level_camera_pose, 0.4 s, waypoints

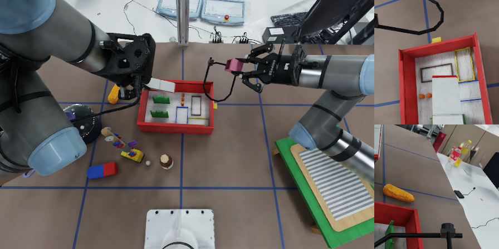R 161 438 359, -74 49 46, 25 -44 86, 35. L -108 409 283, 29 92 28, -13 33 -94, 28. Camera 788, 1 93 36, 100 -1 0
R540610340426549546525456586035 L473602321529592528487533406028

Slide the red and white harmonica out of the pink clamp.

R541609340426548547525455586000 L469604322529591529493533406000
